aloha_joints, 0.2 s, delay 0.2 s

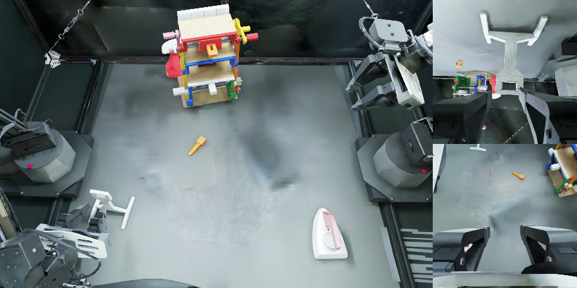R joints 3 -53 33 -4 71 4, 2 -258 315, 3 62 -79, 100 -2 2, 37. L joints -66 21 21 27 102 20, -162 285 117, 86 -13 -50, 12 99 -5, 32. Camera -428 0 810, 54 2 -84, 2 -100 -1
[-1.158, 0.362, 0.368, 0.476, 1.777, 0.356, 0.53, 0.044, -0.923, 0.570, -0.067, 1.248, 0.069, 0.61]

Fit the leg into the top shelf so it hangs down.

[-1.172, 0.439, 0.396, 0.452, 1.693, 0.346, 0.54, 0.043, -0.900, 0.550, -0.039, 1.268, 0.068, 0.62]
